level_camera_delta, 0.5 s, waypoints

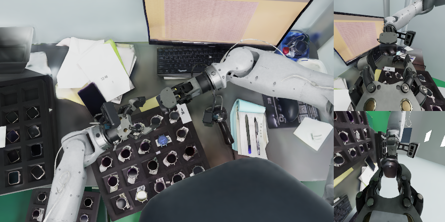R -5 754 253, -88 20 -43, -18 -98 -8, 38. L -48 759 226, 88 -15 45, 45 0 -89, 79. Camera 1002, 0 96 29, 100 0 0

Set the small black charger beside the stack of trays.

R490495497500499504488 L500500503501501498499
